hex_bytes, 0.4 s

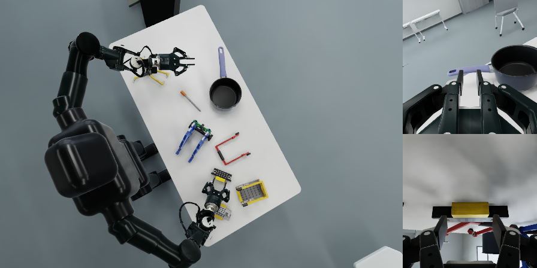R 99 1480 -37, 28 64 71, -93 -1 37, 60. L -41 1294 541, 95 28 13, 5 30 -95, 24. Camera 1512, 0 99 14, 100 0 0

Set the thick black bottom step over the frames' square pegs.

83D7F78778008008004F1800800800800800800BB1
